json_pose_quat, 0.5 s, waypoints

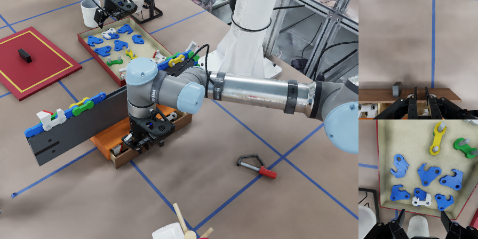R 289 -480 70, 3 -32 -95, 99 10 0, 88. L 560 108 47, 1 0 -100, 100 0 1, 22. Camera 936 621 904, -47 -46 -75, -75 66 7
{"right": {"position": [0.289, -0.480, 0.070], "rotation": [0.119, 0.661, 0.733, -0.108], "gripper": 0.088}, "left": {"position": [0.560, 0.108, 0.047], "rotation": [0.002, 0.707, 0.707, 0.003], "gripper": 0.022}}

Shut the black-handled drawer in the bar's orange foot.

{"right": {"rotation": [0.119, 0.660, 0.733, -0.108]}, "left": {"position": [0.560, 0.091, 0.046], "gripper": 0.023}}
